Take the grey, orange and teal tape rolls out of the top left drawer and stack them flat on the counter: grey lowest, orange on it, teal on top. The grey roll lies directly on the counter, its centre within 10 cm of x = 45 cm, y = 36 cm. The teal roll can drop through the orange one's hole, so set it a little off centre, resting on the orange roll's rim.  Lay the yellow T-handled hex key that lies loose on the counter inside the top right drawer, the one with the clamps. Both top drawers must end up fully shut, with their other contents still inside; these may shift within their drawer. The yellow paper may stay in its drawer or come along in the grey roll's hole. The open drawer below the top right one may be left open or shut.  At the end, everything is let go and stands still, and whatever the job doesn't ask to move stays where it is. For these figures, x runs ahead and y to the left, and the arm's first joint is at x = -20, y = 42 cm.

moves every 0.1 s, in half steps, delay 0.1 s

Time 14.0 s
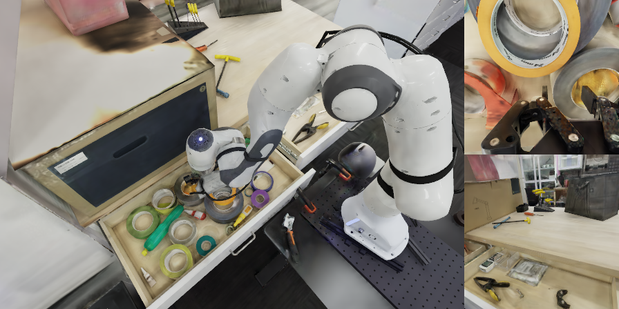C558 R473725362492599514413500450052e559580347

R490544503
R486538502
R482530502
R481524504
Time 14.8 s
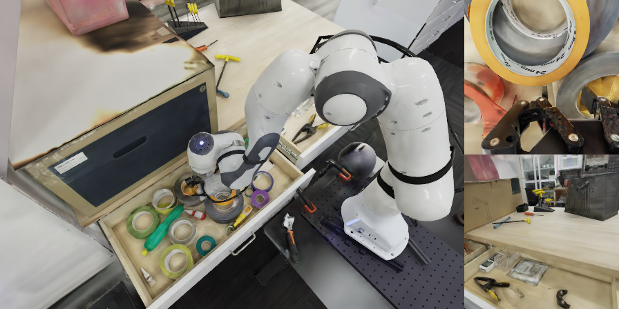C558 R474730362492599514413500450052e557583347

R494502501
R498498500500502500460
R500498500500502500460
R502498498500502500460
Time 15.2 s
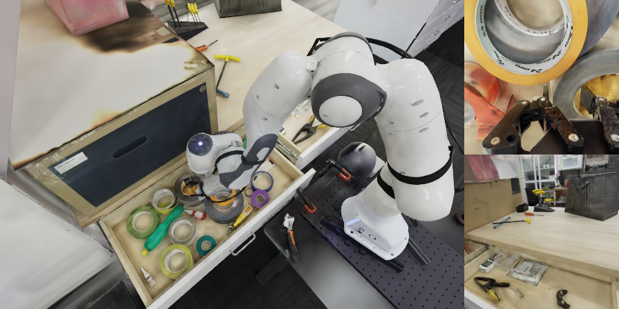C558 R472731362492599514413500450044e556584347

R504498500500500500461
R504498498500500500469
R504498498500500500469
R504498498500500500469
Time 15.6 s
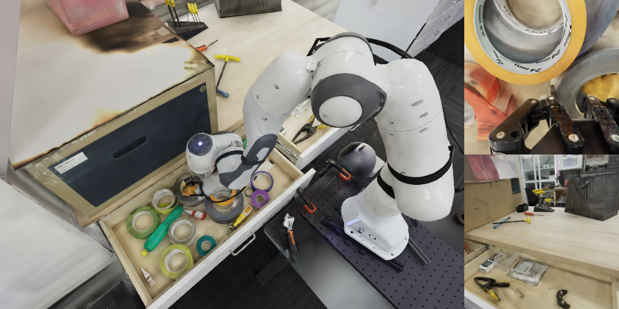C558 R472731363491599515413500450031e556584347

R504498498
R504498498
R504498498
R504498498
R504488496
R505478494
R505470493
R505460493
R505444491
R505430491
R507418491
R509410489
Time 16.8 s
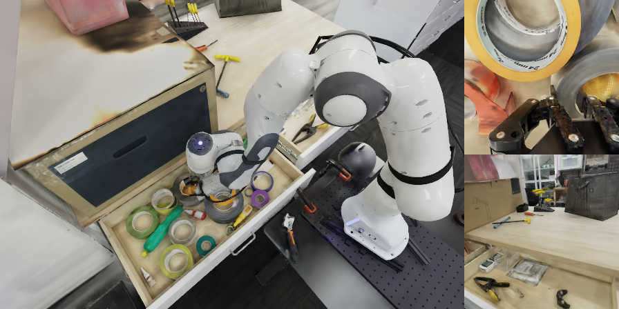C558 R471728362490598515413499450031e557582346

R512408487
R516408488
R538384488
R558362487
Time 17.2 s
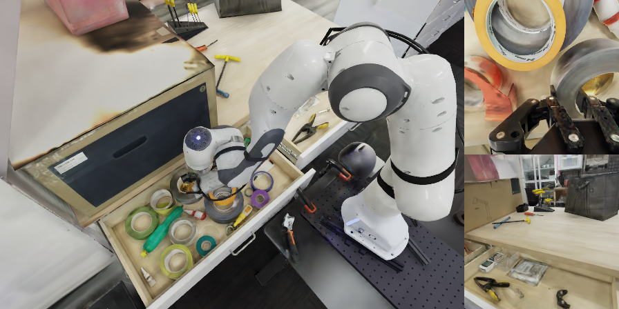C558 R471719360490598516413499451031e562576344

R575362495
R588372504
R598398521501496494490
R603422536501496494490
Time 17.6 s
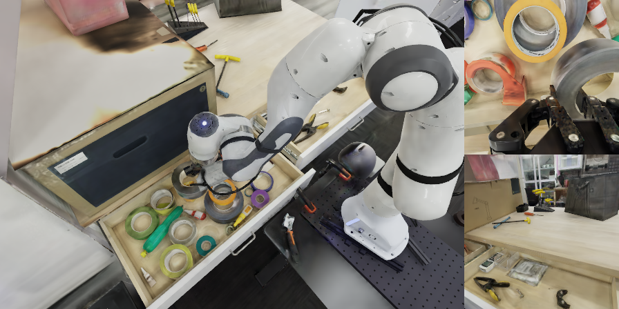C558 R477703360490598515413498452031e573567342

R603440546
R601448552
R593452553
R589452552
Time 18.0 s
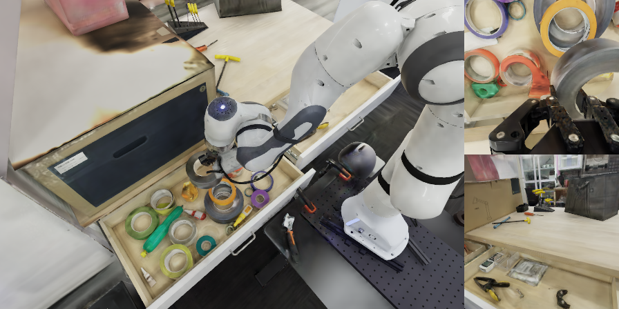C558 R490697368492598515413501452031e584560339

R585452552
R584450554
R568456542
R567456544
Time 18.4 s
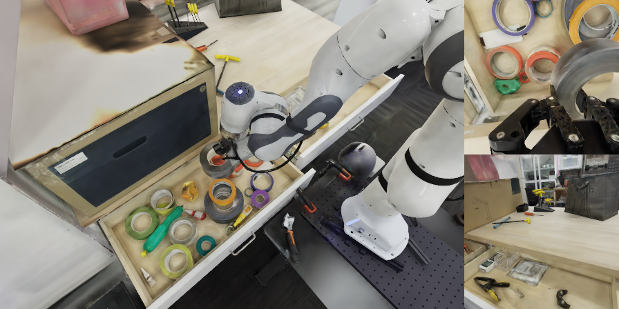C558 R502694376494599515412502452031e592557337

R569456546
R572456553
R574456561
R573456567
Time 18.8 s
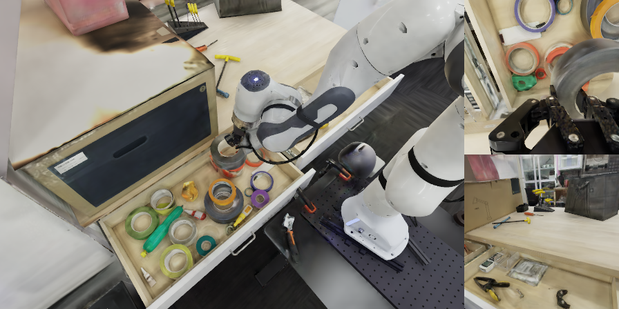C558 R512691383494599515413502452031e598555335

R569458568
R562462574
R556464577
R551466578
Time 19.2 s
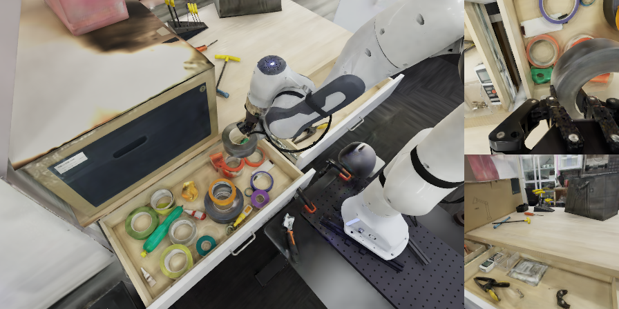C558 R521688394493599515412502452031e603553334

R543470583
R534472588
R524472591
R513476598
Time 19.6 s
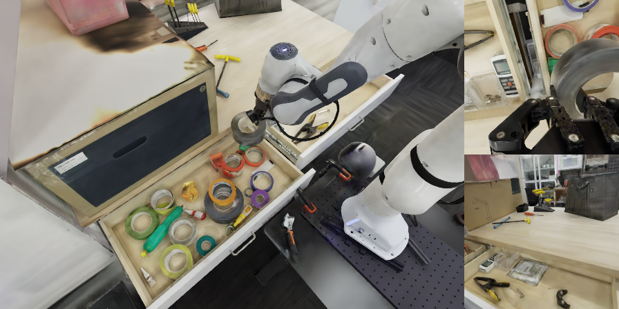C558 R529686406493599515412501452031e605553335

R504482603
R500488605
R498494606
R498496608
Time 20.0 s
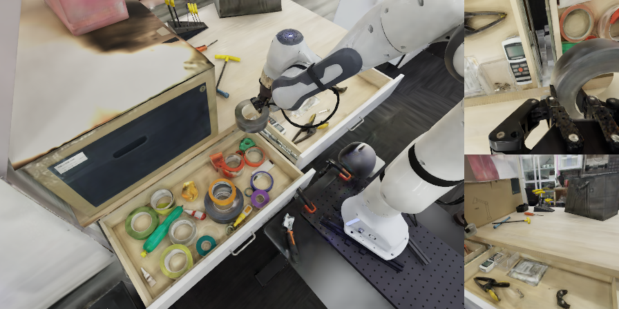C558 R532684420492598517412501452031e604554339

R498496606494496499490
R498494608494496499490
R498492608494496499490
R496492606496496500490
